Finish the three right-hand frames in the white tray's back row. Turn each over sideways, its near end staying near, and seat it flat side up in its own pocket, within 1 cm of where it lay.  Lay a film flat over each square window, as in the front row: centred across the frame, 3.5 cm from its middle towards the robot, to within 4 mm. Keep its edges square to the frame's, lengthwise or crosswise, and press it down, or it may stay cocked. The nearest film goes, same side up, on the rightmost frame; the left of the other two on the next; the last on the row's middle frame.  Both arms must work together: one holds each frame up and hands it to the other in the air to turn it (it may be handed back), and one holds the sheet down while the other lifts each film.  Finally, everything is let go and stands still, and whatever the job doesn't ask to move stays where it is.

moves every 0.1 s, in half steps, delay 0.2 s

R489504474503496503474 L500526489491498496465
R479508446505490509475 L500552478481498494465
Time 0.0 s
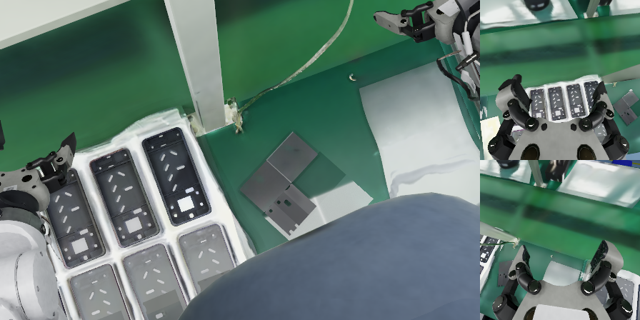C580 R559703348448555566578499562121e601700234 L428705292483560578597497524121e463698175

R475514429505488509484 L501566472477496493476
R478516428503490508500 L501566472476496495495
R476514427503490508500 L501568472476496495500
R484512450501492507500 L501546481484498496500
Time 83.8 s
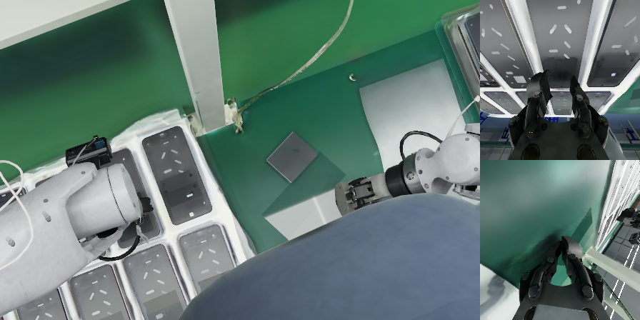C580 R542767277431570481430429488000e635667261 L455759271498600502594501535034e412651221

R513516490 L499514493e505496509
R513516490 L500506496e502492510
R513516490 L500504496
R513516490 L500488496
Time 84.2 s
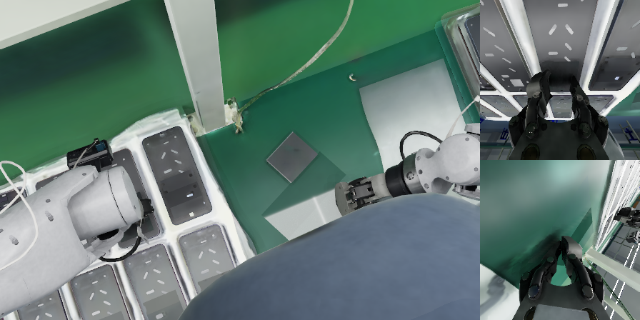C580 R542767277431570481430429488000e635667261 L455762271499600502593500536034e412651221

R513516490 L500472496
R513516490 L527470498499512502526
R513516490 L556474501499524502526
R513516490 L567480500500528500517
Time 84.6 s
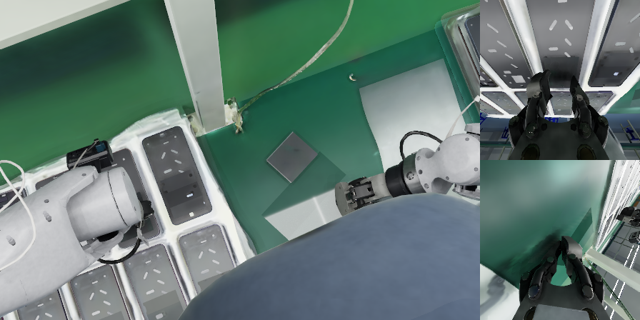C580 R542767277431570481430429488000e635667261 L455759270498600502594501535039e412649222

R513516490 L565484501500528500500
R513516490 L567486500500528500500e536478549
R513516490 L566486501500526500500e538478550
R513516490 L562490502499526502500
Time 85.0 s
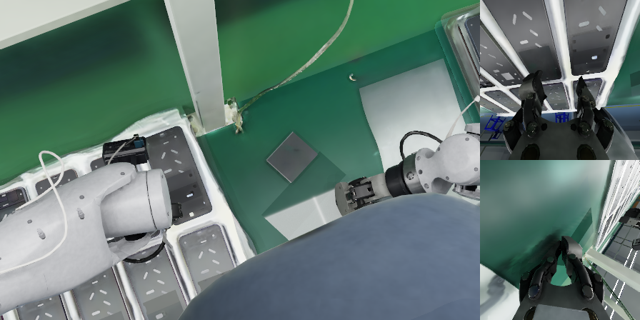C580 R542767277431570481430429488000e635667261 L468755269498600501598501517060e417647229

R513516490 L567494500500528500500
R513516490 L565496501500528500500
R513516490 L564496507500528500500
R513516490 L567498515502530501500
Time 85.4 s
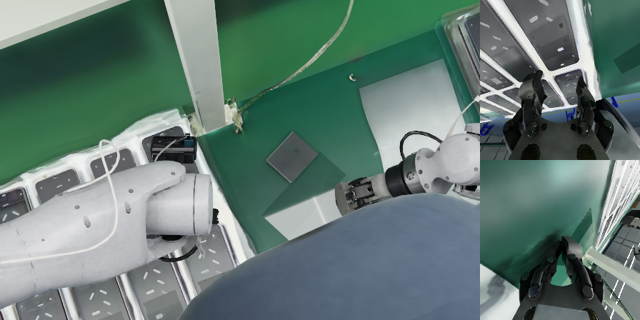C580 R542767277431570481430429488000e635667261 L482753269499600501600501499060e425644238

R513516490 L557498515502524501500e559484541
R513516490 L553502524499524502500e566482540
R513516490 L553504539501528503500
R513516490 L549504540501526503500
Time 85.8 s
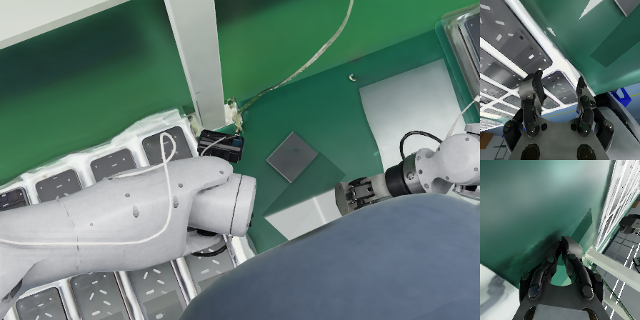C580 R542767277431570481430429488000e635667261 L494753271500600501598500480060e436643245

R513516490 L544506540501524503500
R513516490 L545508549502526501500
R513516490 L545508549502524501500
R513516490 L542512550501524503500
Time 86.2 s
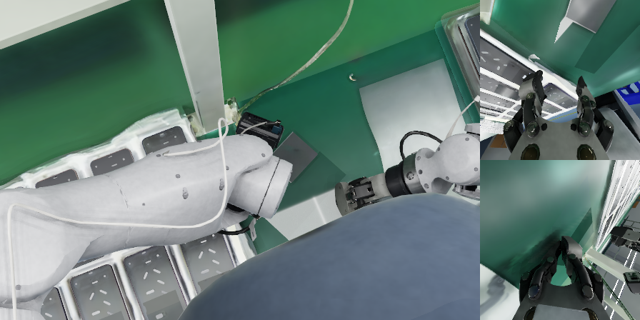C580 R542767277431570481430429488000e635667261 L505754278500600500592500462060e449642251

R513516490 L543518548501526503500
R513516490 L540518545502524501500
R513516490 L523512527502514501500
R513516490 L517510522501510503500e525528493
